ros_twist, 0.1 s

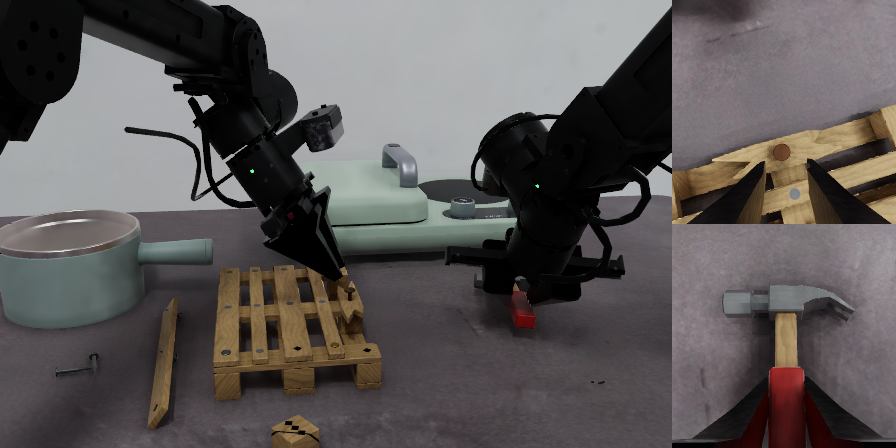R 387 -223 24, 60 -11 -79, -24 -97 -5, 20. L 381 -20 77, -15 -55 -82, -96 27 -1, 24. Camera -227 59 315, 94 -13 -30, -13 -99 0

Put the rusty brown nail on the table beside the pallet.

right_twist: {linear: {x: -0.002, y: -0.011, z: -0.017}, angular: {x: -0.14, y: -0.04, z: 0.05}}
right_gripper: {position: 0.008}
left_twist: {linear: {x: 0.000, y: 0.000, z: 0.000}, angular: {x: 0.00, y: 0.00, z: 0.00}}
left_gripper: {position: 0.025}
